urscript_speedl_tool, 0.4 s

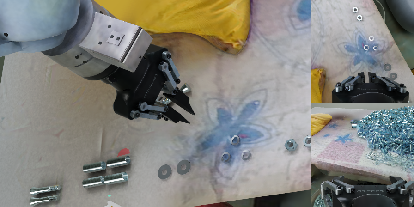R 106 600 183, -19 58 79, 98 3 21, 103. L -382 677 406, 1 100 0, -56 1 -83, 12. Camera 710, -47 74 48, 84 54 0

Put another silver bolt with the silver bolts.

speedl(in_tool([0.000, 0.000, 0.000, 0.00, 0.00, 0.00]), a=5) # right
rq_move(0) # right
speedl(in_tool([-0.105, 0.003, 0.001, -0.01, 0.00, -0.11]), a=5) # left
rq_move(228) # left
